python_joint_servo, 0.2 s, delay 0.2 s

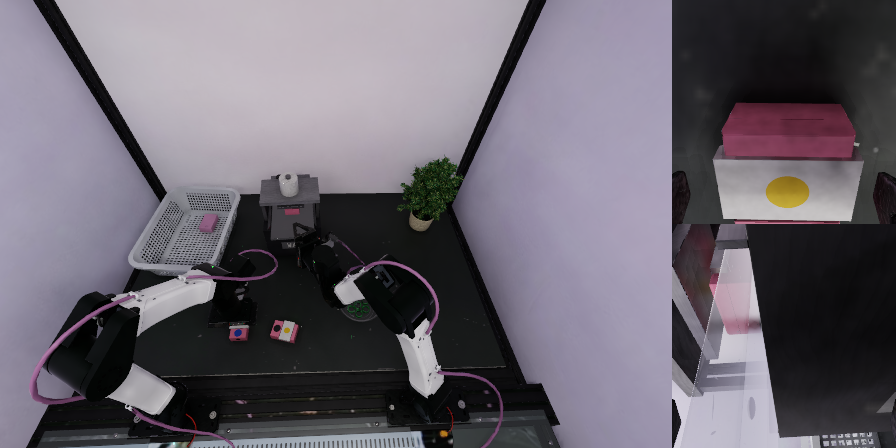R joints 39 121 57 60 9 93, 449 27 141, 87 50 -5, -5 0 -100, 90. L joints -27 90 51 -51 0 -28, 220 194 30, -1 0 -100, 3 -100 0, 80. Camera -113 -54 847, 65 -4 -76, -4 -100 2
right.servo_j([0.688, 2.103, 1.003, 1.054, 0.165, 1.617])
right.gripper.move(0.090)
left.servo_j([-0.471, 1.577, 0.890, -0.892, 0.001, -0.494])
left.gripper.move(0.080)

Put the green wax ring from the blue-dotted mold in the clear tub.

right.servo_j([0.690, 2.103, 1.009, 1.090, 0.160, 1.596])
right.gripper.move(0.091)
left.servo_j([-0.477, 1.581, 0.890, -0.892, 0.001, -0.503])
